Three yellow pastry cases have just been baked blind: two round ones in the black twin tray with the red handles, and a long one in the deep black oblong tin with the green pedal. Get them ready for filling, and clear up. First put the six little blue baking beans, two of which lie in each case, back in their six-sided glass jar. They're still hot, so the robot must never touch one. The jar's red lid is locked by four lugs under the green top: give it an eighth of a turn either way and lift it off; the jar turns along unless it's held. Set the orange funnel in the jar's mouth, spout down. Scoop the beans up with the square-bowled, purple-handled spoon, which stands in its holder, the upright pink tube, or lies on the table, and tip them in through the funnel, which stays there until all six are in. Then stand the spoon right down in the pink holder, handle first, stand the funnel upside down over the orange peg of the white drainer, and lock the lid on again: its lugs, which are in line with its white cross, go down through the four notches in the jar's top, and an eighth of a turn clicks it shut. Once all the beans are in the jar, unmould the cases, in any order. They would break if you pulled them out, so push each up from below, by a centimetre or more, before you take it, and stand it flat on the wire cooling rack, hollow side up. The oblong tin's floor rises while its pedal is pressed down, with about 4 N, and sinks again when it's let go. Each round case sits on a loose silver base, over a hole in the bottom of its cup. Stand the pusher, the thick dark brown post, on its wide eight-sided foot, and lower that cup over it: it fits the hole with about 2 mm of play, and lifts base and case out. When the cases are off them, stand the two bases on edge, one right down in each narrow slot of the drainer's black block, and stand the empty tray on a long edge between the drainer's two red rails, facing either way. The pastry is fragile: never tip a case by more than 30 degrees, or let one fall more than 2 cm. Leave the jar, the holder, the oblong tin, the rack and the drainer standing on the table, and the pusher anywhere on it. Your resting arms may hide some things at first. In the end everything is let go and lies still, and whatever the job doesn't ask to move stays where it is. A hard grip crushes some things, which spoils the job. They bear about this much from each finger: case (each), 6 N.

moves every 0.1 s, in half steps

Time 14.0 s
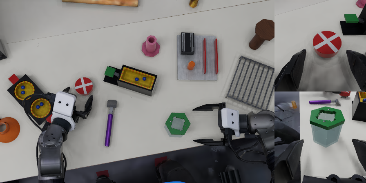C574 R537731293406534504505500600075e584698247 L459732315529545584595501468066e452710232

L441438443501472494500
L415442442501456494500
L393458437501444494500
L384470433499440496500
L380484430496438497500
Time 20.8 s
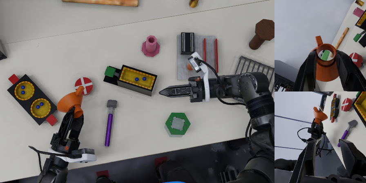C574 R514709308401513495511596526032e573690275 L465709299538480590541591503029e455710216

R494494499 L597502501525542555490
R496494499 L597504501525542555490
R498494500 L597506503525542555490
R498496502 L597510503527544555490
R498496502 L595516502527544555490
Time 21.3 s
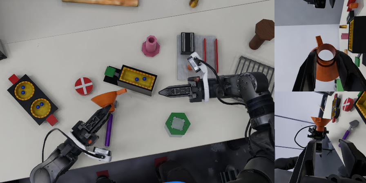C574 R513708308401512495510596526032e573690275 L485709300572488568501599516029e452710226

L579518500520536546490
L565516497516528535490
L539508499509516518490
L520502500505508507490
L506496501
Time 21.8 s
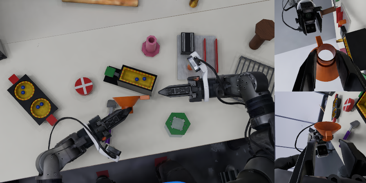C574 R513708308401512495510596526032e573690276 L495712300584500555483595525029e451709233

L504494501
L504492501
L504492501
L504492503
L502492502
L502496502
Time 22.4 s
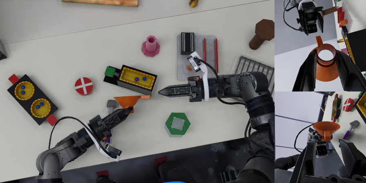C574 R513708308401512495510596526032e573690275 L495711300584499554484595526029e451709233

hold
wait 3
R485506493498502498500
R471510489498506498500
R462504487
R461498493
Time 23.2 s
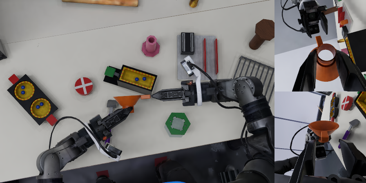C574 R508710307401514497512596525032e572693274 L495711300584499554485595526029e451709233

R462498499
R464500500
R476500500
R488496498
R496494499
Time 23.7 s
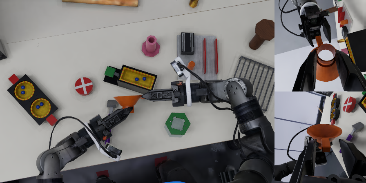C574 R503711307401514497513596525032e569696274 L495711300584499554485595526029e451709233

R498494498
R498496498
R498496498
hold
hold
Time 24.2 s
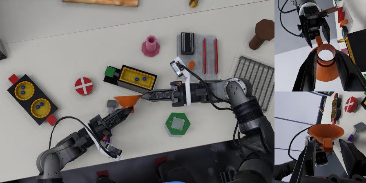C574 R503710306401513497512596525032e569696274 L495711300584499554485595526029e451709233

hold
hold
R502500500498500500468
R500500500498500500468
R500500500498500498482
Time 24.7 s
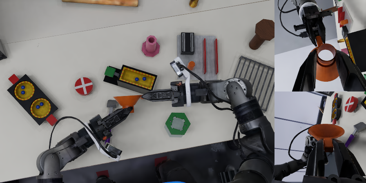C574 R503710306401513497512596525012e569696274 L495711300584499555485595526029e451709233

R500500500500500500489
R500500500500500500489
R502500500500500500489
hold
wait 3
L500500498500500500524
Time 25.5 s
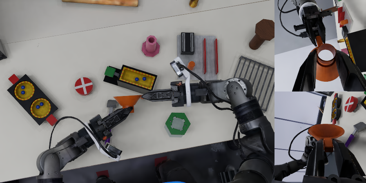C574 R503710306401513497512596525012e569696274 L495711300584499554485595526032e451709233

L500500498500500500524
L500500500500500500517
hold
hold
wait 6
L480502486
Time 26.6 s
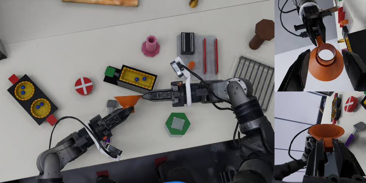C574 R503710306401513497512596525012e569696274 L495711299584499554485595526052e450709233

L460502475
L441500463
L440494461
R509500494513504494490 L460494475
R521502485524506490490 L481494491
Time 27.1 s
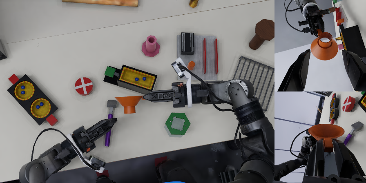C574 R504712306401516499516595528012e571696272 L485712293584499554485596525052e445705227

R535498476546510484490e539524440 L496496499
R540490468558512482490e544524424
R548490470569516476490 L496500501
R550488472574518474490
R548488472573516476490
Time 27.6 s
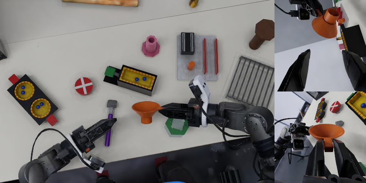C574 R515714298406530518535573559012e581699254 L485712293584498554485596526052e445705227

R548488472573516476490
R550486472574516474490
R552488471576516473490
R550488472576516473490
R550488472574514472490
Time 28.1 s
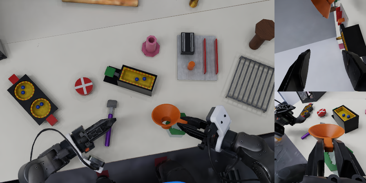C574 R527713292417530546554529579012e584697230 L485712293584499554485595526052e445705227

R543492475563512475490
R534492478552508479490
R517494485531502487490
R506500489514500492490
R499504494
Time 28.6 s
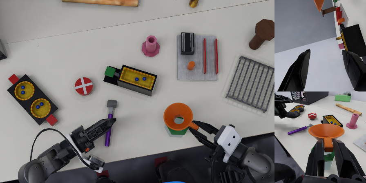C574 R533711290422524558560499580012e580695217 L485712293584499554485596526052e445705227

R499508492
R497506491
R497506491
R497504493
R499502496
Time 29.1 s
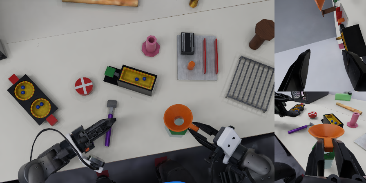C574 R533711289422525558560500580012e580695216 L485712293584499554485596526052e445705227

hold
hold
hold
R500506500
R500512500498500502490
R500516502
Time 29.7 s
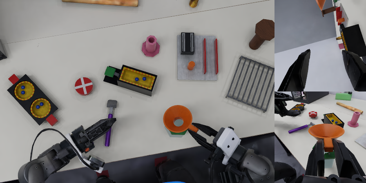C574 R533713289422525558560501580012e579695216 L485712293584499554485596526052e445705227

R497516506
R497516504503500505490
R502514502506500509490
R504514499510500514490
R507514497512500514490
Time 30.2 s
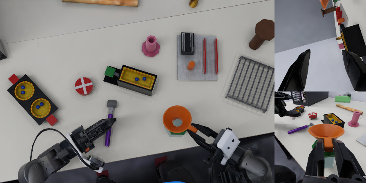C574 R533716289421518559560502580012e576698216 L485712293584499554485595526052e445705227

R507516495514500515490
R507518495512500512490
R505518497508498510490
R505518497506498509490
R503516496506498509490
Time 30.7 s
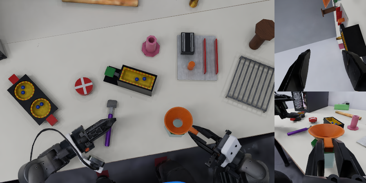C574 R534719288420506560560501580012e572702216 L485712293584499554485595526052e445705227

R505516497508500512490
R503512496505500509490
R502508498
hold
hold
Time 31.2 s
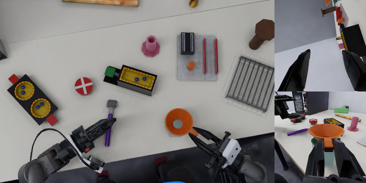C574 R534720288420501559559500580012e570704216 L485712293584499554485595526052e445705227

hold
hold
hold
hold
hold
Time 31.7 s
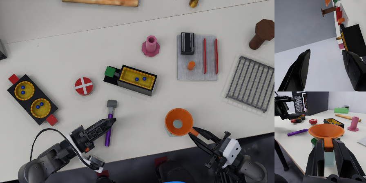C574 R534720288420501560560501580012e570704216 L485712293584499554485595526052e445705227

hold
R500500500500500500521
R500500500500500500521
R500500500500500500516
hold
hold
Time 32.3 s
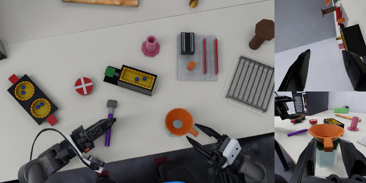C574 R534721288420501560560501580031e570704216 L485712293584499554485595526052e445704226

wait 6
R516498489 L480494488
R533498475500500498500 L459486479
R540486468503498492500 L424476460
R540476470506494489500 L403464451
R504462487514480478500 L388460442
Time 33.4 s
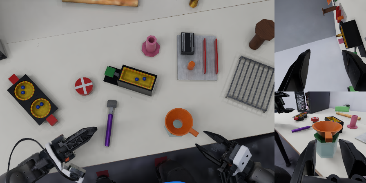C574 R540719283418504557557499582031e573700214 L472708286584499554484596525052e439697222

R473454501518470467500 L386460441
R445458513522460453500 L405468453
R434468515523458447500 L423474464502498500500
R432482517526456446500 L455486480
R434494517524456443500 L477496490
